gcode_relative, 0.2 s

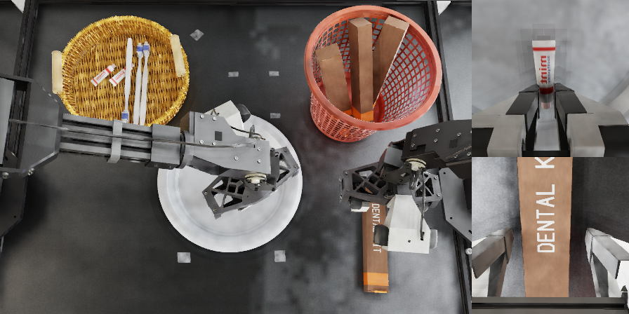R -21 -248 18, -20 1 -98, 6 100 0, 57. L 6 -26 34, 0 1 -100, 49 -87 -1, 10. Camera -155 2 803, 28 -1 -96, 0 -100 1

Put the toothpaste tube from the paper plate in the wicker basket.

T1 G91 G1 X0.9 Y1.2 Z0.7 A0.2 B0.0 C-0.4 S57.7
T2 G91 G1 X26.6 Y24.4 Z38.1 A-0.4 B0.1 C5.1 S7.4
